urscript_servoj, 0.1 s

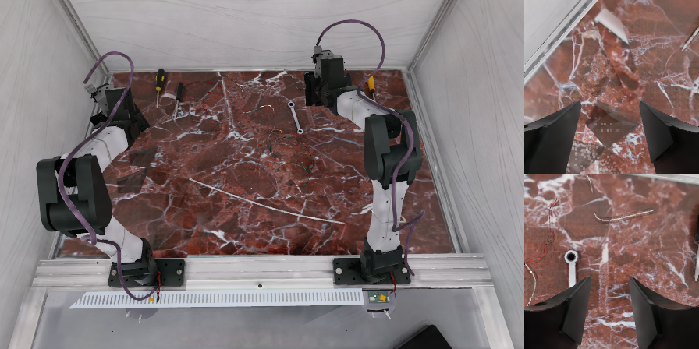R joints 12 120 88 -5 2 2, 553 -189 82, 78 13 -62, 17 -99 1, 47. L joints 5 93 57 -7 -26 -22, 405 406 102, 61 50 -61, 63 -77 0, 72. Camera -173 -10 904, 47 0 -88, -1 -100 0
servoj([0.2086, 2.0999, 1.5285, -0.0926, 0.0378, 0.0273]) # right
rq_move(120) # right
servoj([0.0791, 1.6208, 0.9900, -0.1231, -0.4619, -0.3917]) # left
rq_move(49) # left

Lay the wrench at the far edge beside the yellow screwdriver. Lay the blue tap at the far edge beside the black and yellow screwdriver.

servoj([0.3254, 1.9723, 1.3347, 0.0687, 0.1178, 0.0874]) # right
servoj([0.1661, 1.3681, 0.7655, -0.1751, -0.6478, -0.5374]) # left
rq_move(48) # left
